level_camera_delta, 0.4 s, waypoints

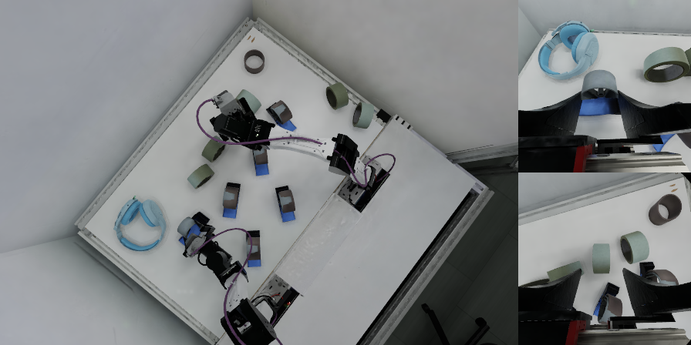R -90 1029 261, -40 70 59, 82 -1 57, 87. L -250 1096 -141, -80 21 56, 57 -1 82, 69. Camera 1184, 1 100 7, 100 -1 0

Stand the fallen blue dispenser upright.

R500500500500500500499 L514500494499500499481
